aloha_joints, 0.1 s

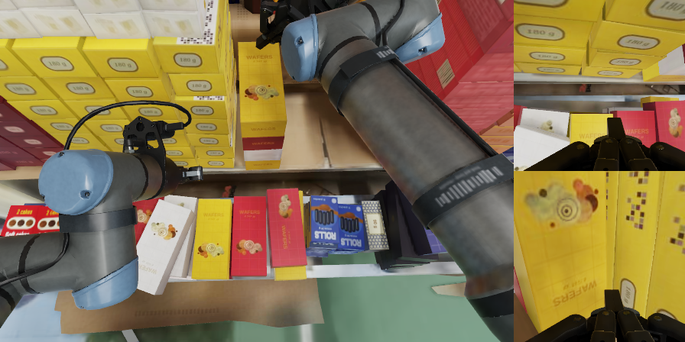R joints -70 -121 -67 -55 121 -149, 753 -28 319, 19 61 -77, 0 78 63, 1. L joints -86 -89 -126 -32 76 -1, 516 139 173, 39 -22 -89, -4 -97 23, 0. Camera 274 2 751, 39 -2 -92, -3 -100 1
[-1.505, -1.550, -2.198, -0.564, 1.322, -0.011, 0.00, -1.223, -2.108, -1.177, -0.956, 2.105, -2.606, 0.01]

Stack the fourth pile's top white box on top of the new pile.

[-1.341, -1.517, -2.277, -0.683, 1.311, 0.237, 0.00, -1.223, -2.108, -1.177, -0.956, 2.105, -2.606, 0.00]
